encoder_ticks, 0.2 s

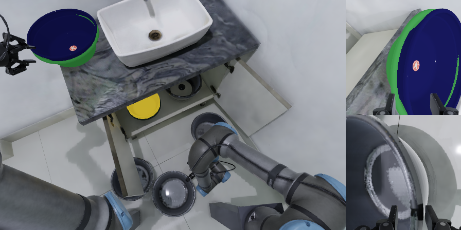R joints -55 -216 -76 21 126 -1, 228 -118 -669, -32 47 -82, 47 -67 -57, 38. L joints -50 -112 -102 -35 53 -32, 690 498 176, 62 -26 -74, 67 -31 68, 47. Camera 155 4 752, 38 -4 -93, -9 -100 0
1424,-412,1187,2282,3480,2040,38,1475,776,882,1651,2651,1678,47

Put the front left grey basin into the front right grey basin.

1444,-435,1219,2287,3481,2064,38,1475,776,882,1651,2651,1678,48
